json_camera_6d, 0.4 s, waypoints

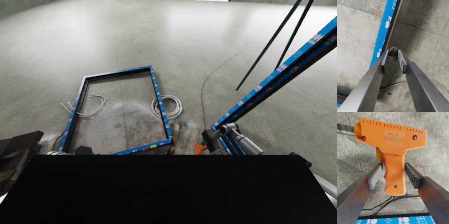R 282 289 884, -16 59 79, -25 -80 55, 44. L -440 333 720, 15 46 87, 56 69 -46, 20. Base. Camera 946, 0 -57 -82
{"right": {"position": [0.282, 0.289, 0.884], "rotation": [-0.955, 0.109, -0.275, -0.249, -0.797, 0.550], "gripper": 0.044}, "left": {"position": [-0.440, 0.333, 0.720], "rotation": [0.815, -0.560, 0.152, 0.559, 0.688, -0.462], "gripper": 0.020}, "base": [0.000, 0.000, 0.000]}

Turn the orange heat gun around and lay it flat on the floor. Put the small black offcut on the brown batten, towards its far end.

{"right": {"position": [0.277, 0.295, 0.881], "rotation": [-0.893, 0.249, -0.375, -0.424, -0.746, 0.513], "gripper": 0.000}, "left": {"position": [-0.441, 0.313, 0.725], "rotation": [0.795, -0.589, 0.143, 0.582, 0.675, -0.454], "gripper": 0.008}, "base": [0.000, 0.000, 0.000]}
